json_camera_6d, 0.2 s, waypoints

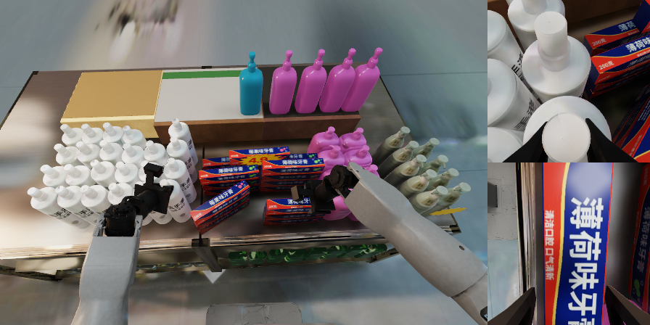R 226 146 836, -27 50 82, -8 -86 50, 59. L -243 80 760, 22 -27 94, 96 25 -15, 30. Base. Head 0 58. Camera 937, 1 -52 -85
{"right": {"position": [0.226, 0.146, 0.836], "rotation": [-0.958, -0.069, -0.277, -0.083, -0.862, 0.500], "gripper": 0.059}, "left": {"position": [-0.243, 0.080, 0.760], "rotation": [0.191, -0.930, -0.315, 0.958, 0.247, -0.149], "gripper": 0.030}, "base": [0.000, 0.000, 0.000], "head": [0.000, 1.016]}

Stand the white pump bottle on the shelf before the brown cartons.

{"right": {"position": [0.234, 0.128, 0.808], "rotation": [-0.959, -0.070, -0.274, -0.072, -0.876, 0.477], "gripper": 0.060}, "left": {"position": [-0.238, 0.065, 0.738], "rotation": [0.181, -0.932, -0.313, 0.958, 0.239, -0.156], "gripper": 0.008}, "base": [0.000, 0.000, 0.000], "head": [0.000, 1.018]}
